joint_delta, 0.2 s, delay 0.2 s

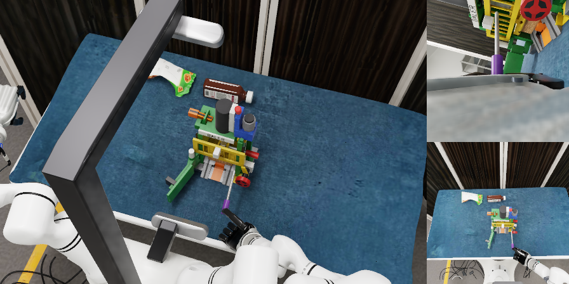R joints 12 -87 30 -126 14 43 17, 275 -86 95, 65 75 11, 25 -7 -97, 15, tips -13 82 137, -25 115 136, -27 81 80, -45 84 77, -63 89 72. L joints 15 -48 -31 -119 73 68 33, 314 492 270, 45 -10 -89, 88 20 43, 48, tips 12 71 142, 25 134 141, 30 85 81, 49 88 78, 67 93 74. Camera -295 -242 1502, 47 16 -87, 31 -95 0

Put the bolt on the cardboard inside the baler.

R590394523535564596553485i500500500m500500500l500500500 L500500500500500500500505t500500500i500500500r500500500
